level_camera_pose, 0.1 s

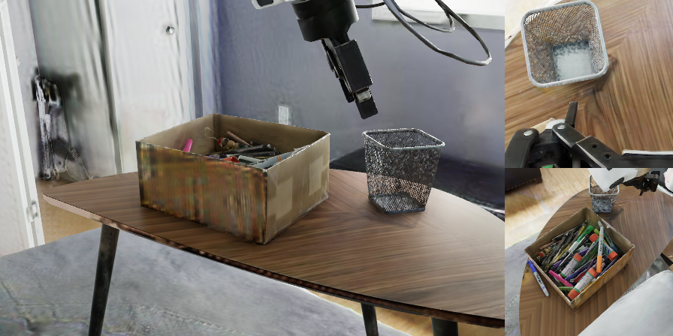R 150 207 798, 40 92 1, 5 -1 -100, 88. Camera 381, 0 35 94, 100 0 0
R537552450540592501505499400088

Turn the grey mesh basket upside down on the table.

R537550461548588502513495401088
